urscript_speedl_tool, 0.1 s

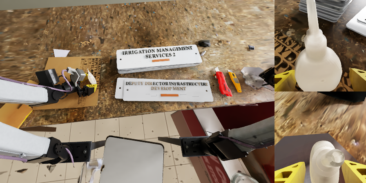R 739 524 292, 60 66 45, 62 -2 -79, 44. L -242 532 268, 73 43 53, 62 -7 -78, 67. Camera 557, 1 93 37, 100 -1 0

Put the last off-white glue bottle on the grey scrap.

speedl(in_tool([-0.007, 0.007, 0.005, -0.05, -0.02, 0.03]), a=5) # right
rq_move(135) # right
speedl(in_tool([0.005, -0.002, 0.003, -0.01, 0.02, -0.02]), a=5) # left
rq_move(72) # left
